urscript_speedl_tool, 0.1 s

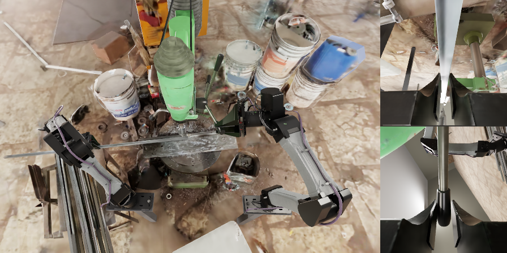R 90 618 365, -97 23 8, 19 91 -38, 22. L -495 959 455, 19 98 2, -15 1 99, 13. Camera 1000, -1 86 51, 100 2 0

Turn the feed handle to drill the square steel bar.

speedl(in_tool([0.013, -0.124, -0.017, -0.04, 0.00, 0.77]), a=5) # right
rq_move(232) # right
speedl(in_tool([0.000, 0.000, 0.000, 0.00, 0.00, 0.00]), a=5) # left
rq_move(255) # left
